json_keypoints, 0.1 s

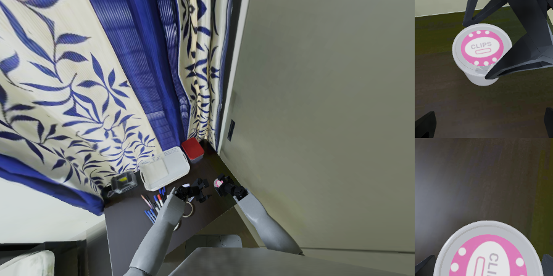R 462 -28 77, 52 50 -70, 70 -71 1, 83. L 415 60 116, 31 -70 -64, -92 -40 -1, 89. Base. Camera 159 59 1005, 60 0 -80, 0 -100 0
{"right": {"points": [400.3, -87.5, 160.2, 426.1, 9.0, 76.2, 498.0, -64.2, 76.9]}, "left": {"points": [377.5, 143.7, 193.6, 365.2, 38.1, 115.8, 464.8, 81.9, 116.7]}, "base": [0.0, 0.0, 0.000]}

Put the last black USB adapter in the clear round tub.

{"right": {"points": [396.4, -89.5, 155.5, 422.7, 3.6, 69.8, 490.2, -65.1, 69.9]}, "left": {"points": [377.7, 143.8, 193.7, 364.9, 37.9, 115.9, 465.4, 82.1, 116.8]}}
